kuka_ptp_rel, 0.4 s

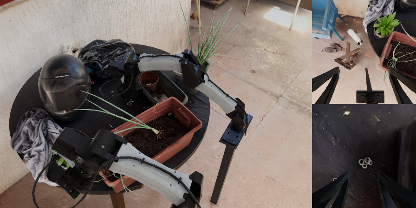R joints 19 141 131 -70 10 45, 499 -170 61, 21 -11 -97, -46 -89 0, 57. L joints 12 78 99 -84 6 11, 279 355 310, 47 1 -88, 0 -100 -1, 98. Camera -146 610 1090, 36 -57 -73, -85 -53 0

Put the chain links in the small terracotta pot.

R: PTP_REL {A1 -0.10, A2 1.76, A3 0.83, A4 -0.33, A5 -0.01, A6 0.29}
R: GRIP(57.4)
